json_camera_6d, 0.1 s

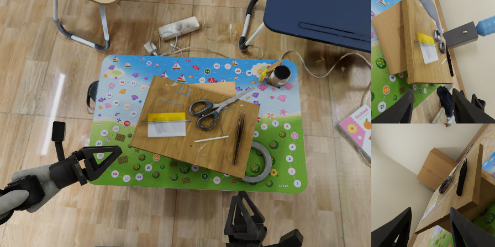R 118 163 567, -18 -98 9, 47 0 88, 44. L -161 63 598, 87 -38 32, 34 -2 -94, 44. Base. Camera 732, 0 -31 -95
{"right": {"position": [0.118, 0.163, 0.567], "rotation": [0.864, -0.199, -0.463, 0.472, 0.000, 0.881], "gripper": 0.044}, "left": {"position": [-0.161, 0.063, 0.598], "rotation": [-0.364, -0.924, -0.117, 0.341, -0.016, -0.940], "gripper": 0.044}, "base": [0.000, 0.000, 0.000]}

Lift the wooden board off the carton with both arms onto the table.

{"right": {"position": [0.113, 0.160, 0.573], "rotation": [0.916, -0.220, -0.335, 0.352, 0.039, 0.935], "gripper": 0.045}, "left": {"position": [-0.163, 0.070, 0.608], "rotation": [-0.424, -0.905, -0.038, 0.272, -0.087, -0.958], "gripper": 0.044}, "base": [0.000, 0.000, -0.001]}
